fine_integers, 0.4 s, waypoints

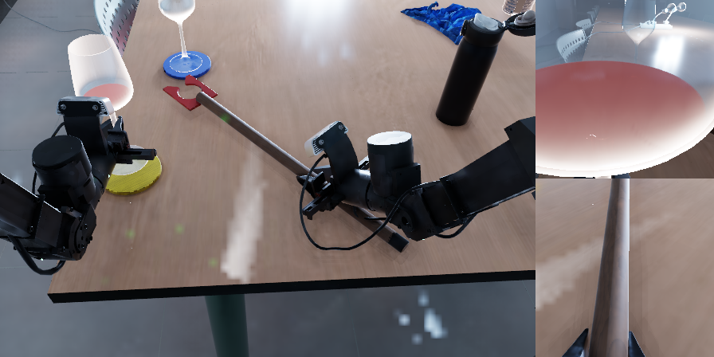R 470 -69 33, 67 61 -43, 67 -74 0, 22. L 526 252 116, 99 -10 -4, -10 -100 0, 8. Camera -58 23 598, 68 -3 -73, -4 -100 0
46997,-6912,3302,-22067,-8536,-13986,2206,52598,25168,11554,22158,-1051,21246,847

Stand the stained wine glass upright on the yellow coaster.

45897,-7124,1076,-22474,-8548,-13105,0,52564,25056,10036,21607,-1109,21679,0
